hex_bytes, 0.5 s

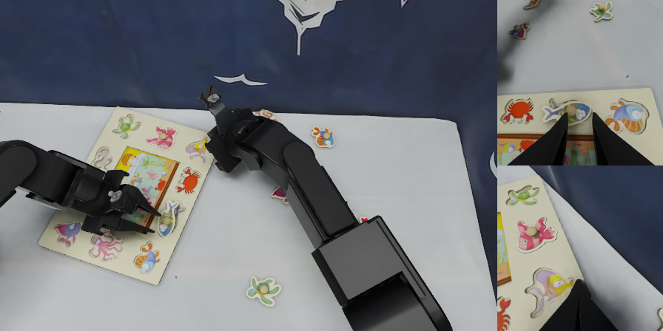R -67 726 451, -56 66 51, 67 0 74, 0. L -160 703 273, 72 68 -12, -32 18 -93, 25. Camera 747, 0 88 47, 100 0 0

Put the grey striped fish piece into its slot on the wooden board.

800800800800800800FFF7F27EE7CE7D77EB7FFBD2
